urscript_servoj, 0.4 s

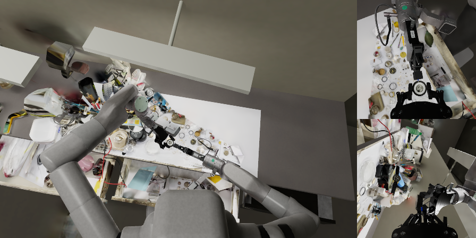R joints 11 43 -50 -109 -70 -10 -14, 371 27 180, 47 88 1, -23 11 97, 3. L joints -104 33 116 -79 -50 -3 -75, 388 57 190, -34 -46 -82, -81 59 0, 33. Camera 44 35 1190, 41 -2 -91, -4 -100 0
servoj([0.1960, 0.7554, -0.8666, -1.8991, -1.2291, -0.1760, -0.2359]) # right
rq_move(243) # right
servoj([-1.8172, 0.5767, 2.0209, -1.3840, -0.8809, -0.0573, -1.3020]) # left
rq_move(135) # left

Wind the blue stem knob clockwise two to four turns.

servoj([0.1234, 0.7039, -0.7822, -1.8901, -0.3555, -0.3133, 0.0512]) # right
rq_move(255) # right
rq_move(174) # left
